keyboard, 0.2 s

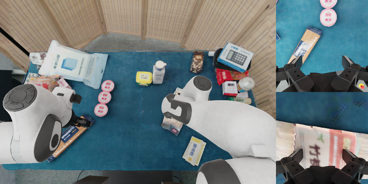R 236 859 246, -1 100 1, -28 1 -96, 85. L -257 647 113, 0 100 0, 98 0 -20, 85. Camera 879, 0 93 36, 100 0 0

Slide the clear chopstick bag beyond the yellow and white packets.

R> d19 w6 e1 x1
